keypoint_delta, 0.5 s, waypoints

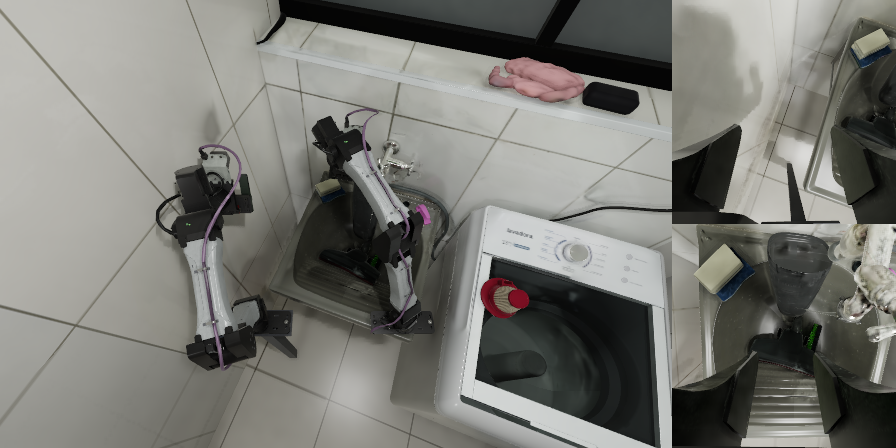R 48 715 582, 25 79 56, 96 -11 -27, 53. L -285 666 471, 2 53 85, 100 -1 -1, 87. Camera 985, 0 87 50, 100 0 0

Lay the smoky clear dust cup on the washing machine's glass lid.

R533624593480520462457493540 L500500500
